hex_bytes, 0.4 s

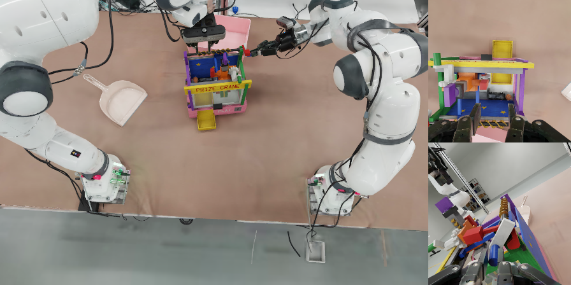R 178 822 695, -94 18 -28, -15 53 84, 14. L -37 665 580, 0 100 0, -99 0 -16, 36. Camera 1090, 1 95 32, 100 -1 0

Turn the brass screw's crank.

72F8DF82D8017FD7F7FE98008008007FF7FF7F9925
